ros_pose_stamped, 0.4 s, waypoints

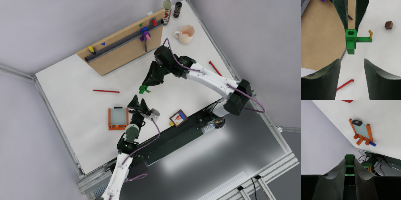R 335 -15 185, 22 69 -69, -62 -44 -65, 14. L 277 49 194, 68 -71 -16, -62 -45 -65, 44. Camera 166 55 958, 10 -6 -99, -49 -87 1
right_pose: {position: {x: 0.3353, y: -0.0152, z: 0.1855}, orientation: {x: -0.849, y: 0.351, z: 0.032, w: 0.393}}
right_gripper: {position: 0.0138}
left_pose: {position: {x: 0.2765, y: 0.0490, z: 0.1940}, orientation: {x: 0.552, y: -0.523, z: 0.649, w: 0.030}}
left_gripper: {position: 0.0443}

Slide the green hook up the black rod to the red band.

right_gripper: {position: 0.0000}
left_pose: {position: {x: 0.2760, y: 0.0473, z: 0.1951}, orientation: {x: 0.544, y: -0.528, z: 0.651, w: 0.033}}
left_gripper: {position: 0.0444}
